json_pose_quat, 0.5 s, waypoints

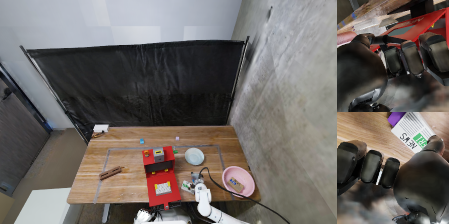R 384 -218 103, 7 20 -98, -91 41 2, 85, tips -8 -110 247, -8 -211 247, 13 -140 144, 30 -147 140, 45 -146 122. L 223 47 73, 53 -66 -53, 72 3 69, 13, tips -36 147 235, -37 168 234, -17 145 148, 0 151 137, 18 158 128. Camera -85 -9 1340, 71 -4 -71, -5 -100 1
{"right": {"position": [0.384, -0.218, 0.103], "rotation": [0.083, -0.538, 0.836, 0.066], "gripper": 0.085, "thumb": [-0.008, -0.110, 0.247], "index": [-0.008, -0.211, 0.247], "middle": [0.013, -0.140, 0.144], "ring": [0.030, -0.147, 0.140], "little": [0.045, -0.146, 0.122]}, "left": {"position": [0.223, 0.047, 0.073], "rotation": [0.486, 0.696, 0.528, 0.013], "gripper": 0.013, "thumb": [-0.036, 0.147, 0.235], "index": [-0.037, 0.168, 0.234], "middle": [-0.017, 0.145, 0.148], "ring": [0.000, 0.151, 0.137], "little": [0.018, 0.158, 0.128]}}

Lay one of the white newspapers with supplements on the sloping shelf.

{"right": {"position": [0.379, -0.215, 0.026], "rotation": [0.077, -0.545, 0.832, 0.069], "gripper": 0.088}, "left": {"position": [0.225, 0.048, 0.073], "rotation": [0.487, 0.694, 0.530, 0.017], "gripper": 0.000}}
